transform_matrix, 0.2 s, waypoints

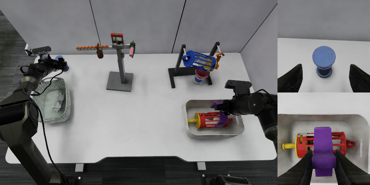R 274 -330 191, 35 1 -94, 2 -100 -1, 28. L 559 417 121, 76 4 -65, 5 -100 0, 63. Camera -1 11 857, 46 0 -89, -1 -100 0
right matrix: 0.937 0.020 0.348 0.274 0.016 -1.000 0.013 -0.330 0.348 -0.006 -0.937 0.191; gripper: 0.028
left matrix: 0.650 0.052 0.758 0.559 0.033 -0.999 0.039 0.417 0.759 0.000 -0.651 0.121; gripper: 0.063

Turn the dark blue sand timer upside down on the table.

right matrix: 0.937 0.022 0.349 0.274 0.017 -1.000 0.016 -0.330 0.350 -0.009 -0.937 0.184; gripper: 0.000
left matrix: 0.649 0.053 0.759 0.559 0.034 -0.999 0.040 0.417 0.760 0.000 -0.650 0.121; gripper: 0.064
